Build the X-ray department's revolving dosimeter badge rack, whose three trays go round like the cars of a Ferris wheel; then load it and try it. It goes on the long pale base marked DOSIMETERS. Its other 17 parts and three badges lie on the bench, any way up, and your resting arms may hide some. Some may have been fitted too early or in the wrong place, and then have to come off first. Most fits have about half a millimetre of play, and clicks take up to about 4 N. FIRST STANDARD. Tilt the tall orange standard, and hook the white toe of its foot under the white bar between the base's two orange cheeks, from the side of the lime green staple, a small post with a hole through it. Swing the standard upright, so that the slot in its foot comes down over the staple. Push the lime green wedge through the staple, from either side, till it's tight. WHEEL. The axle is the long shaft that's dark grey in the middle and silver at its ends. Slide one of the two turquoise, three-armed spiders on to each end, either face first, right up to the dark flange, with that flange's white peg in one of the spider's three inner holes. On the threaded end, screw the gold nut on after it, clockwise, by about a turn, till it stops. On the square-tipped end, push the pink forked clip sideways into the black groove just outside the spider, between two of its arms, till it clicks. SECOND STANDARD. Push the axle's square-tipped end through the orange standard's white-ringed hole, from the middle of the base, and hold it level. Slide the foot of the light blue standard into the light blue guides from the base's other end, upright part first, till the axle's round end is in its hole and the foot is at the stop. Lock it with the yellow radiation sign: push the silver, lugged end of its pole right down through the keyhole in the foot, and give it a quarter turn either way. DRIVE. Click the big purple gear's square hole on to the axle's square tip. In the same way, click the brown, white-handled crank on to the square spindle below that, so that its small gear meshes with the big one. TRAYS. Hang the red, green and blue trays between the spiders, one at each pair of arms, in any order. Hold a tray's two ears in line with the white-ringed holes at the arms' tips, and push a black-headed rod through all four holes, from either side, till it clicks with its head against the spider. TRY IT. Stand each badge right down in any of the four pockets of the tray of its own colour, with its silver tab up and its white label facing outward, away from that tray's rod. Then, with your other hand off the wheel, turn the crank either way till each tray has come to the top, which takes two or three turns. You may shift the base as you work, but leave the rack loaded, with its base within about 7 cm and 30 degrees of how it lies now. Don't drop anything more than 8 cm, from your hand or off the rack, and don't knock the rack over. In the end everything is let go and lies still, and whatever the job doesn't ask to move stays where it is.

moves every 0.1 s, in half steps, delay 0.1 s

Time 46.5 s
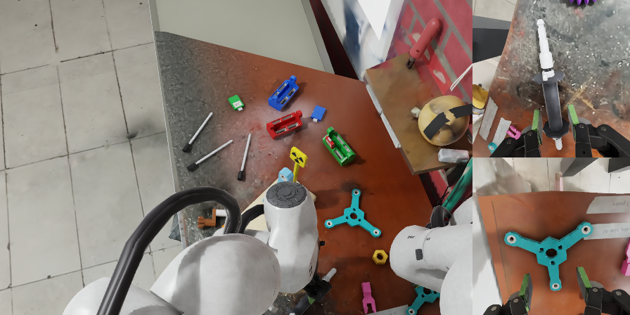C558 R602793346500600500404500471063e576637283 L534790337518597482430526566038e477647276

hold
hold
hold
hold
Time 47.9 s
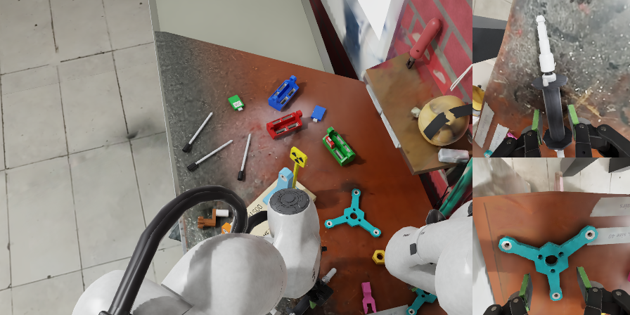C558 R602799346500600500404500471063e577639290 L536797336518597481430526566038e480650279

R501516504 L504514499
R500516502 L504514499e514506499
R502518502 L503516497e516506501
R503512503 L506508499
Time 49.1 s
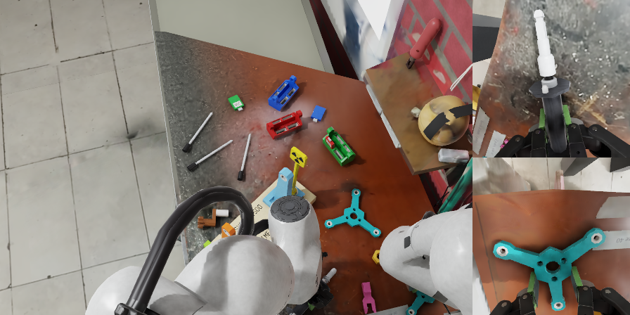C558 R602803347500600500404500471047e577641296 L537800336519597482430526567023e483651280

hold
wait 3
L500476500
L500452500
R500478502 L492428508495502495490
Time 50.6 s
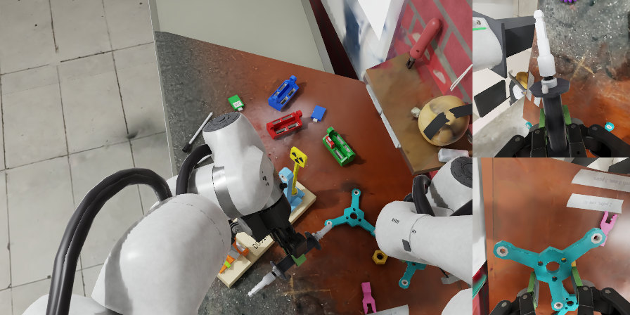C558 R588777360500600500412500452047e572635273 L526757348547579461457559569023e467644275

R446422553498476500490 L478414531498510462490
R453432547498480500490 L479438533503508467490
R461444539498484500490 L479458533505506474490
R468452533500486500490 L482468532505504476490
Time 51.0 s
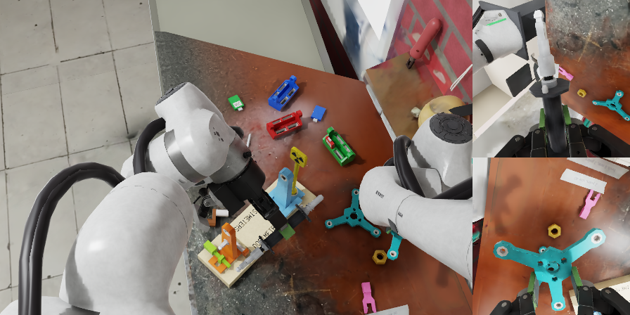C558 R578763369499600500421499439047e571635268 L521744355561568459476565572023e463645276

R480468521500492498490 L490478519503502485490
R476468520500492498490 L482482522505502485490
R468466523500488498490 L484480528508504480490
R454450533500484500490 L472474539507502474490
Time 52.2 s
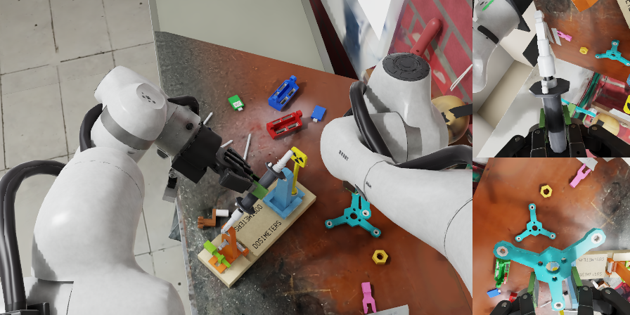C558 R555742382499600500440500420047e569635270 L510730371581545463505558582023e455651287

R465474516498492498490 L477488525502502483490
R473478518500492498490 L489496523505502487490
R462474521500488500490 L489496525511502483490
R440460527500486500490 L475498534511502477490
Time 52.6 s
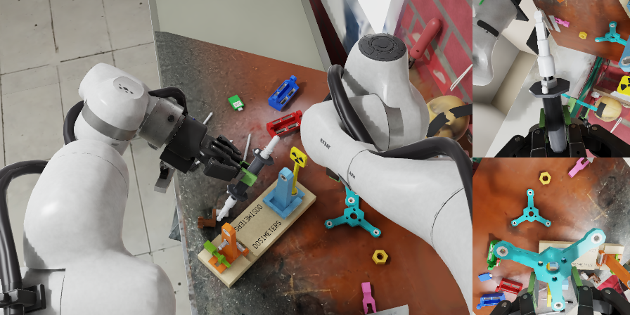C558 R546736386499600500447500415047e567635273 L506728376586536464513552584023e451656292

R467476515498492498490 L480504523507502484490
R473478518500492498490 L490510521507500486490
R462472523500488500490 L492516520513500483490
R443458529500484500490 L479530527514500479490
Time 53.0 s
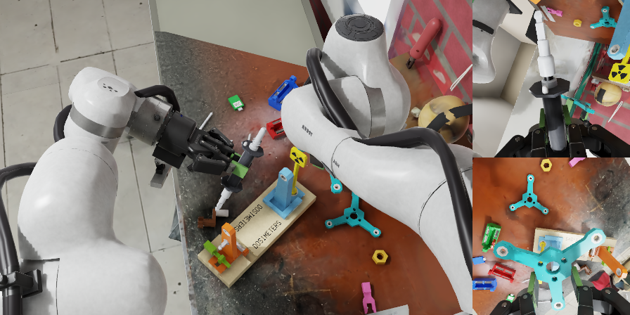C558 R537730390499600500454500411047e566636276 L502730380590528466520544588023e448661297

R467476517498492498490 L483520518507500486490
R471480517500492498490 L492514520510500488490
R457476518500488498490 L490516521515500484490
R438462524502484500490 L481532527516498480490
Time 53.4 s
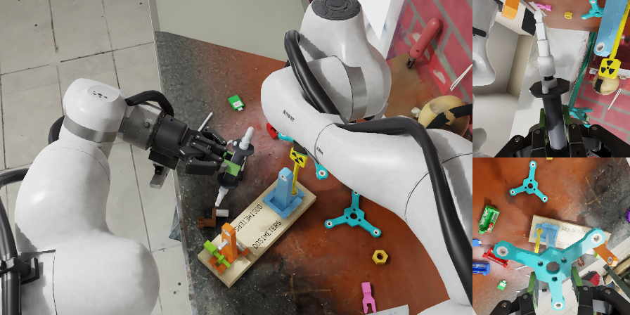C558 R528724393499600500463499407047e564636280 L499735384593521468524533591023e445666301

R465478518500492498490 L485522518507500486490
R468488511500492498490 L489514517510500488490
R450490507500488498490 L490516521515500486490
R426484510500484498490 L481532527516498480490
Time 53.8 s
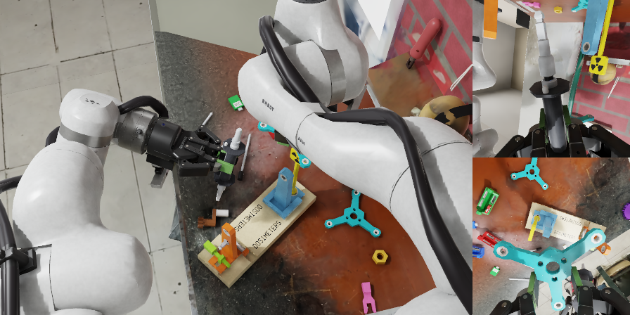C558 R517720395499600500471499404047e561637284 L496739388595514471526522594023e442673305

R460490507500492498490 L487522517510498488490
R467492509500492498490 L489514517510500490490
R452490506502488500490 L490512519514500487490
R426488506502486498490 L483528524515498482490
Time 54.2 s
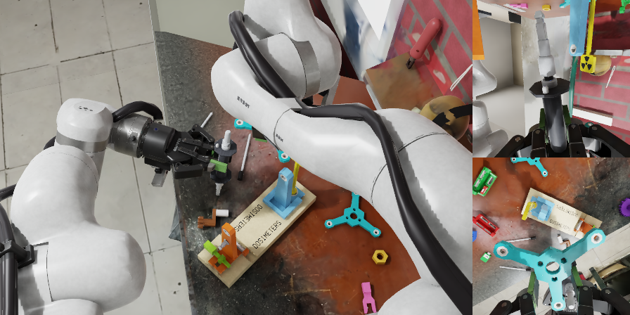C558 R508718396499600499479499402047e559638287 L493743391596508472527512596023e439679308

R458494505500492498490 L487522515508498488490
R465494508500492498490 L494508510507500494490
R453488508500488500490 L498500509507502494490
R429488505500488498490 L494512511507500492490
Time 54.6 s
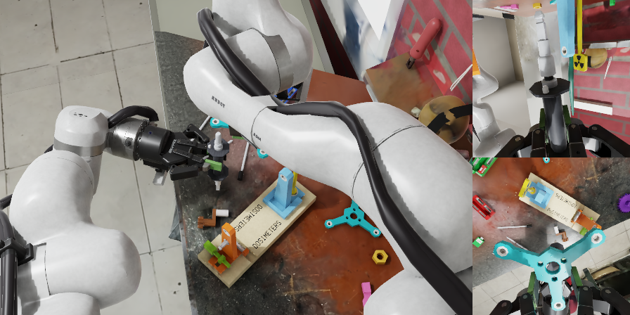C558 R495716396499600499489499401047e555640292 L491746394596502473527502596023e436686311

R459494507500494498490 L495512507503500493490
R475504509502494498490 L499502504
R475510506502494500490 L502496502
R464512506502494500490
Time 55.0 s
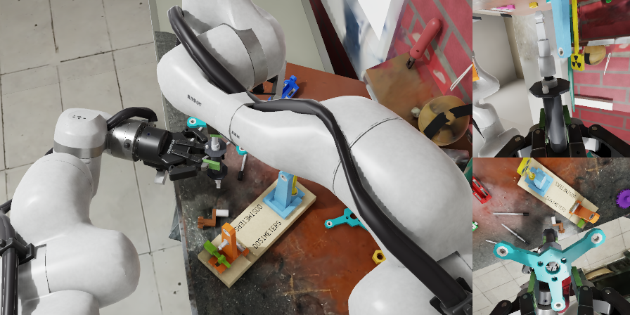C558 R486716396499600499495499400047e552642296 L490747395596500473527500596023e435689312

R475512507502496498490
R490506508
R497510505
R501512506
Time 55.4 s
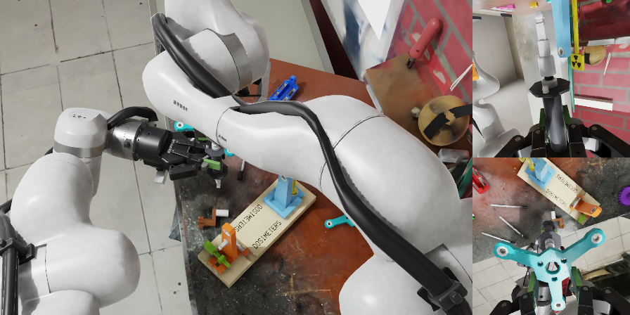C558 R482718396499600499498499400047e550643298 L490748395596500473527500596023e435689312

R503516505
R503516505
R503516505
R503514505
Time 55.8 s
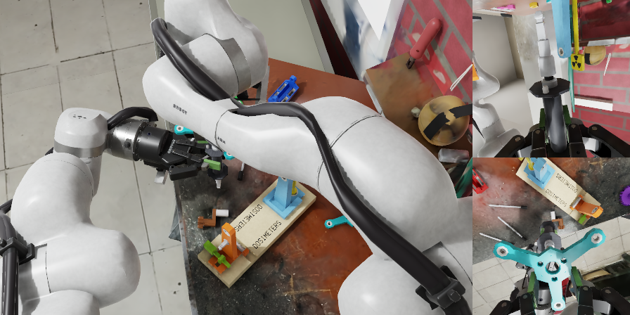C558 R482721396500600499498499400047e550643298 L490748395596500473527501596023e435689312

R503508505
R503504505
R503500505
R503500505
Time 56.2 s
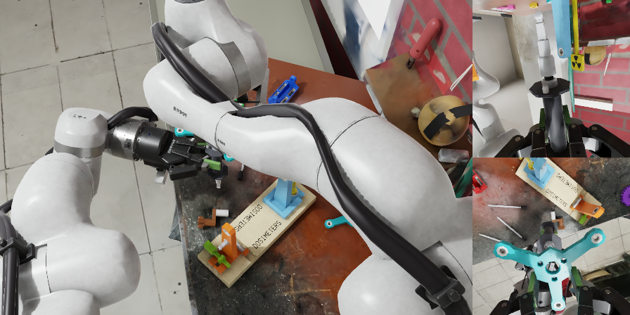C558 R482722396500600499498499400047e550643298 L490748395596500473527501596023e436689312

R503500505
R503500505
R503500503
hold
hold
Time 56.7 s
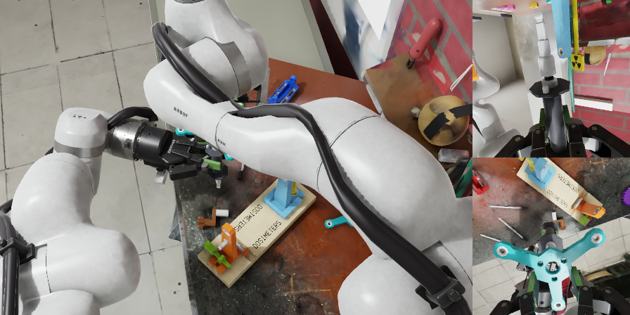C558 R483722396500600499497499400047e550643298 L490748395596500473527501596023e436689312

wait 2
R500506502
R502510502500498502490
R502514502
R504512499
R501510496
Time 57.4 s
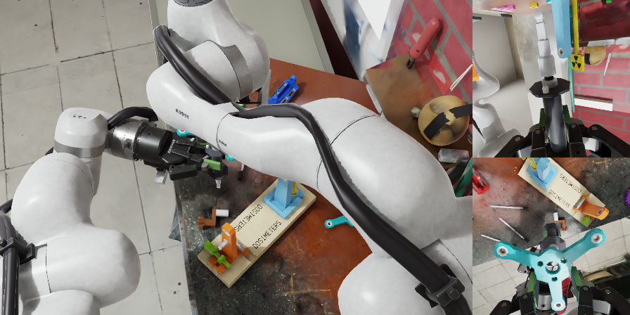C558 R483725397500600500498500400047e550643298 L490748395596500473527501596023e436689312

R499510496
R500510498
R500510498
R500512498
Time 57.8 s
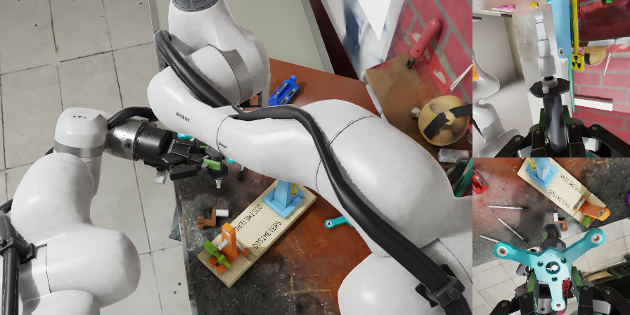C558 R483726397500600500498500400047e550643299 L490748395596500473527501596023e436689312

R500514498
R500512498
R500512498
R500512500
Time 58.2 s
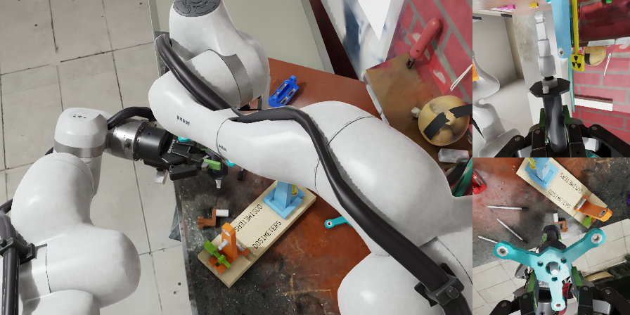C558 R483729397500600500498500400047e550644299 L490748395596500473527501596023e436689312

R500512500
R500512500
R502512498
R500512498
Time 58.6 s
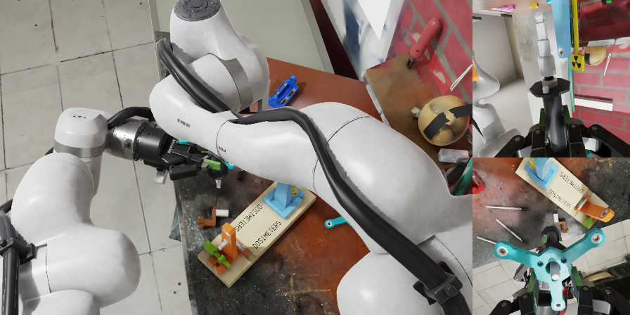C558 R483731397499600500498500400047e550644299 L490748395596500473527501596023e436689312

R500512500
R500512500
R500514500
R500516500
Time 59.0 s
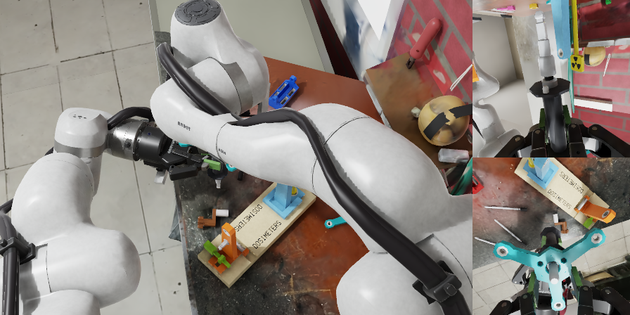C558 R483733397499600499498499400047e550644299 L490748395596500473527501596023e436689312

R500514500
R500512502
R502510502
R502514502
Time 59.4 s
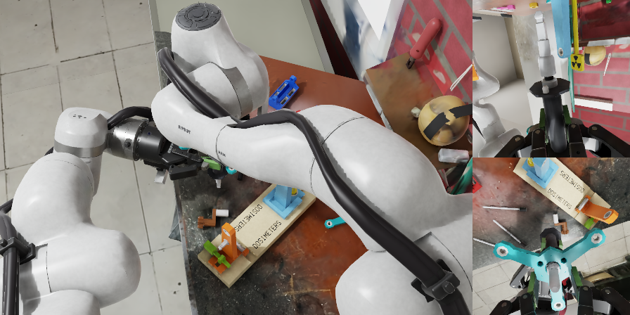C558 R483736397499600499498499400047e550644300 L490748395596500473527501596023e436689312

R500516502
R500510502
R500506502
R500506502
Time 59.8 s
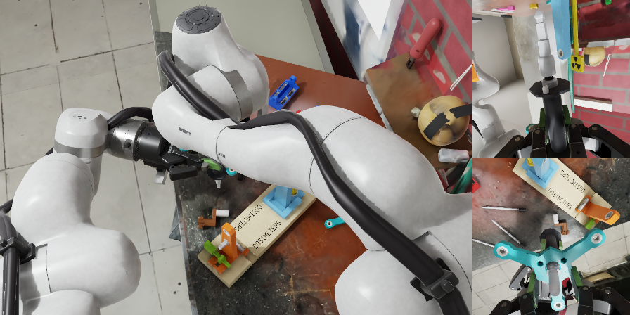C558 R483737396499600499498499400047e550644300 L490748395596500473527501596023e436689312

R500506502
R500506502
R502506502
R502506502
R502506502
R500504502
R500502502
R500502502500500500514
R502504502500500500510
R502504502500500500510
R500504502 L499508504
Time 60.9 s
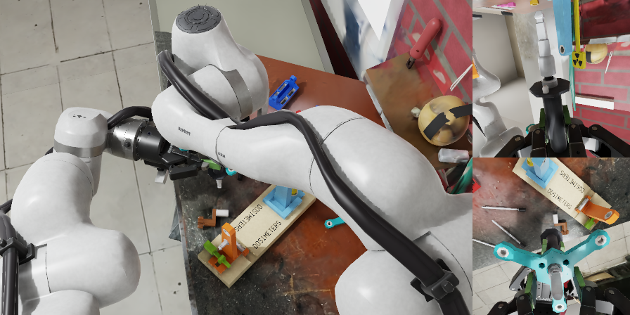C558 R483737397499600499498499400057e550644300 L490746395596499473527500596023e435689312

R500476500 L498512502
R500454500 L500508500
R503432497 L500504502
R505430495
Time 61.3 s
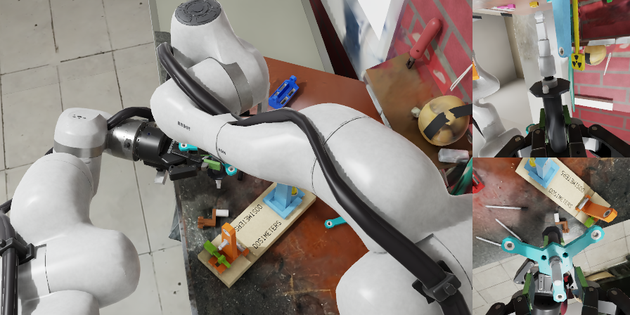C558 R483729397499600500498500400057e551643298 L490748395596500473527501596023e435689312

R525446484498486500500
R545460472498474500500
R561478462498470500500
R563488460498468502500
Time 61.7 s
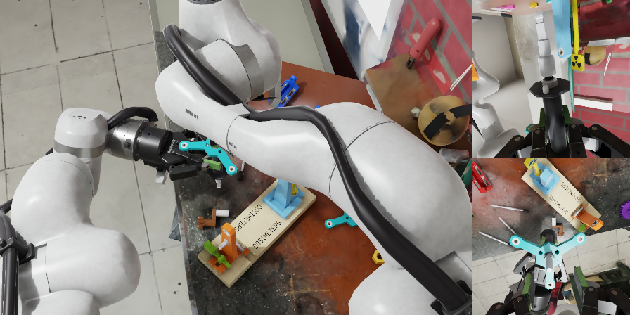C558 R491720393500600500513500401057e554641292 L490748395596500473527501596023e435689312

R541498473498478502500
R542514479500478502489
R546528478500468500489
R541524483500478500492
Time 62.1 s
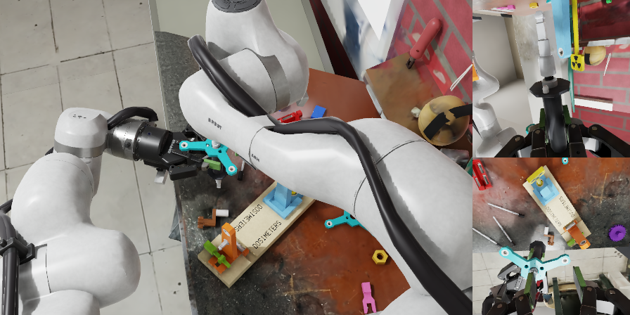C558 R499721388500600499530499405050e558638286 L490748395596500473527501596023e436689312

R540524485500480502500
R539534483500472502500
R542538485500478502500
R544532484500478502500
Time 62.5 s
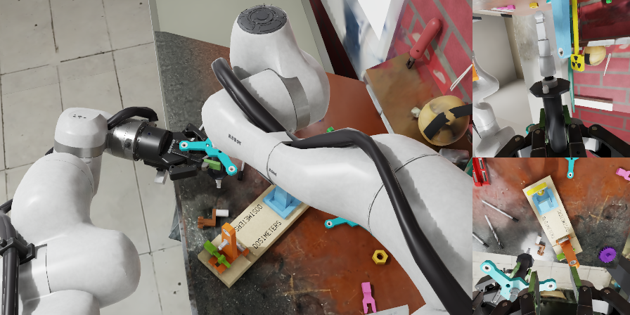C558 R510728385500600500548500412046e561636280 L490748395596500473527500596023e436689312

R543534480498470502500
R542534485500476502500
R542536487500478502500
R541536483500472500500
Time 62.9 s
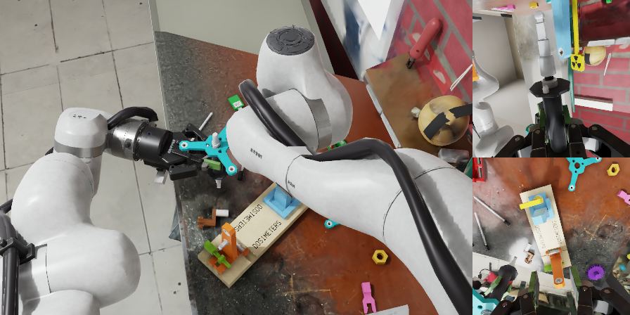C558 R517734382500600499564500423046e563636276 L490748395596500473527500596023e436689312

R542534487500478500500
R544532486502478502500
R545534482500470502500
R544534484500476502500
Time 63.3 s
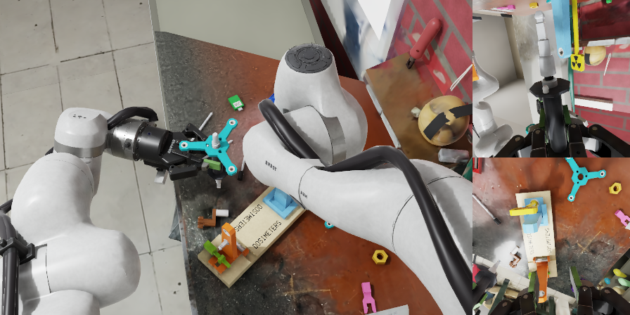C558 R526742379500600499578500437046e565635274 L490748395596500473527500596023e436689312

R544534486500478502500
R541536483500472500500
R542534485500478500500
R544534486502478500500
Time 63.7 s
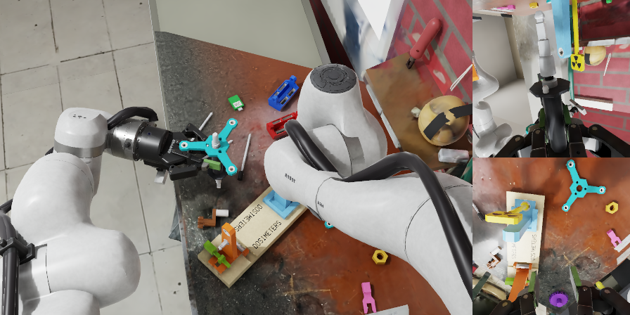C558 R536750377500600499587500451046e566635272 L490748395596500473527500596023e436689312

R546534484500470500500
R544532484500476502500
R542532487500478502500
R543536482500472502500
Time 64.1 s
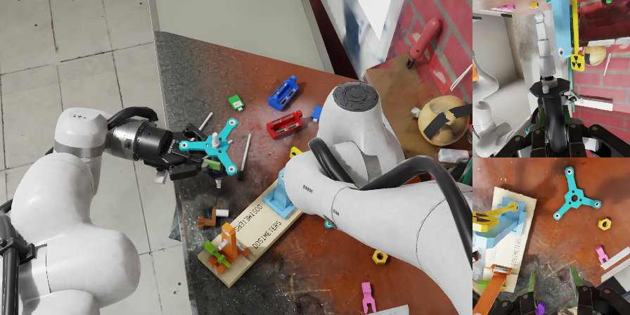C558 R543756374500600499595500469046e568635272 L490748395596500473527500596023e436689312

R542534485500478500500
R544534486502478502500
R544534484502470500500
R544534484500476500500
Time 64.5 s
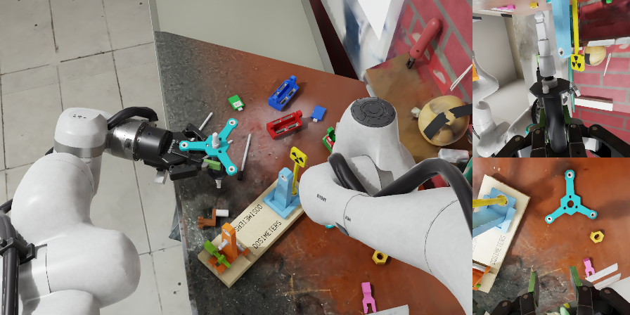C558 R553763371500600499599500488046e569635272 L490748395596500473527500596023e436689312

R544536486500478500500
R542538487500472500500
R540540487500478502500
R541540489500478502500
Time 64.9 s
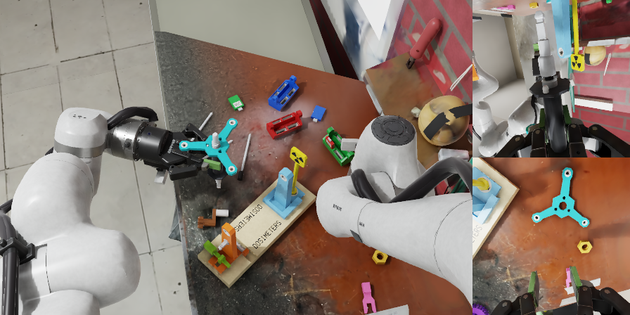C558 R562771368500600499600500505046e570635274 L490748395596500473527501596023e436689312

R538542488500470500500
R534542488500478500500
R534544488502478500500
R534542488500472502500
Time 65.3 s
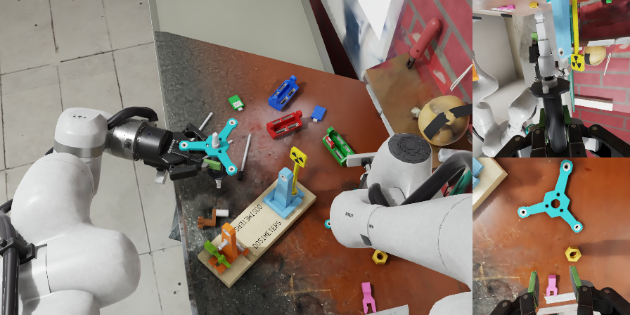C558 R568778366500600499597500524046e570636279 L490748395596500473527501596023e436689312

R536542488500478502500
R529536492500482502500
R519528494500482500500
R523528491500486500500
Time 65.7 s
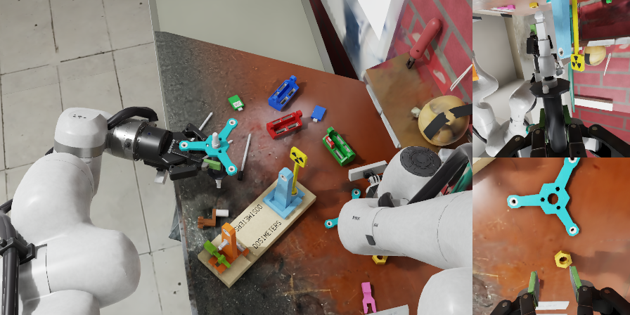C558 R575786364500600499592500539046e570637284 L490748395596500473527501596023e436689312

R520522496500490500500
R513516495500492502500
R507510496
R507510496500496502500
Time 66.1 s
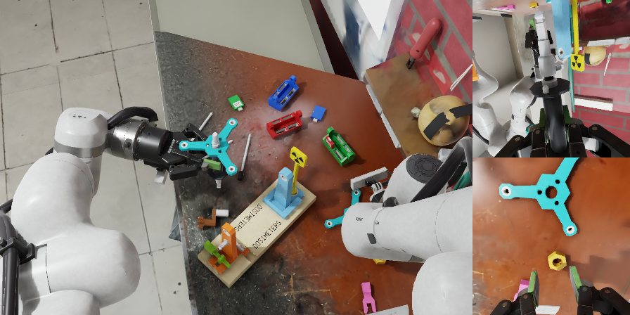C558 R578790363500600499589500545046e570638288 L490748395596500473527501596023e436689312

R507510496500494500500
R511514495500494500500
R511514495500494500500
R509512496500494500500
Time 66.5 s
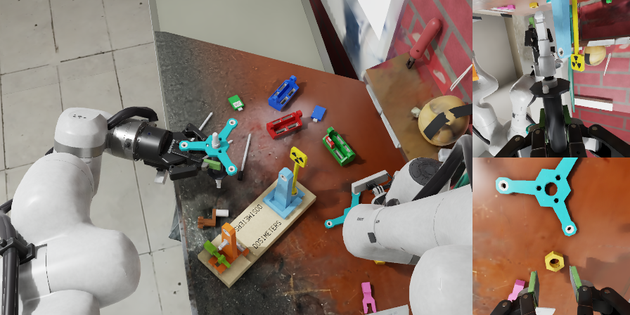C558 R579792362500600499587500549046e570638289 L490748395596500473527501596023e436689312

R506506499
hold
hold
hold
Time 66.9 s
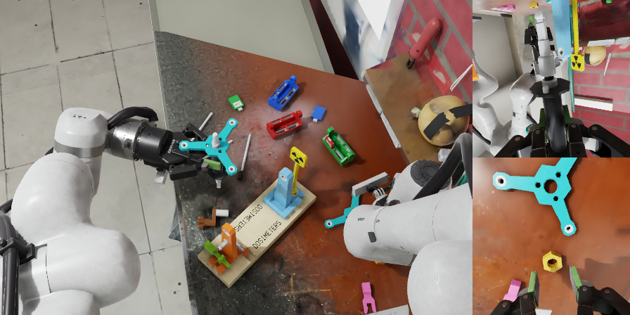C558 R580793362500600499586500550046e569639292 L490748395596500473527501596023e436689312

R500516498
R500528498
R500528500
R498522502500502502500
R498514502
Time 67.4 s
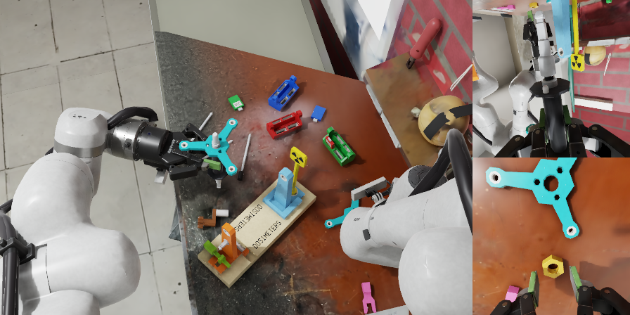C558 R580797362500600499587500550046e568640296 L490748395596500473527501596023e436689312

R500520500
R500518500
R498510502
R500508502
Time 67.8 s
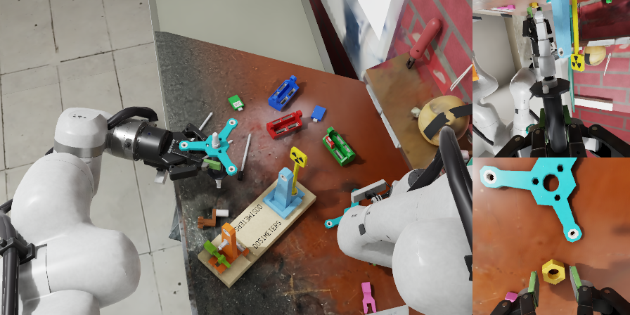C558 R580800362499600499587501550046e568642299 L490748395596500473527501596023e436689312

R500512500
R500518500
R498512502
R498504502
